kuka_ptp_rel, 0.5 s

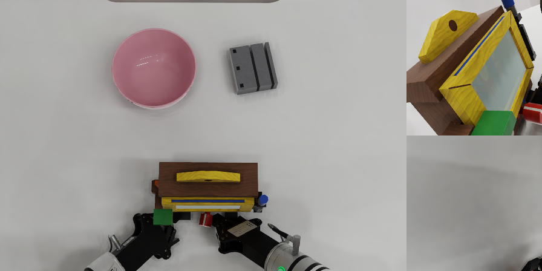R joints 3 105 -151 -75 -147 2 26, 270 -19 27, 49 64 -59, -42 76 49, 0. L joints 11 -125 112 43 -134 -43 179, 280 55 16, 65 -63 -42, -75 -47 -46, 0. Camera 165 5 950, 27 0 -96, 0 -100 0

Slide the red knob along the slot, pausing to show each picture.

R: PTP_REL {A1 -0.29, A2 0.48, A3 0.33, A4 -0.03, A5 -0.35, A6 -0.37, A7 -0.17}
